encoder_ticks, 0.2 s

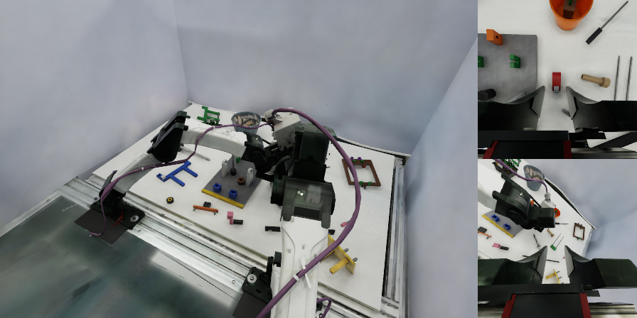R joints 14 28 54 -45 -9 -30, 195 -245 298, 87 38 -31, 49 -76 43, 39. L joints -59 141 120 -41 -40 -49, 368 -130 44, 73 2 -68, 2 -100 0, 50. Camera -290 -340 692, 68 37 -63, 47 -88 -1
2210,2365,2666,1542,1948,1706,39,1377,3656,3419,1586,1598,1485,50

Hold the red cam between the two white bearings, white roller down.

2203,2372,2667,1556,1942,1706,39,1381,3670,3408,1622,1604,1507,50
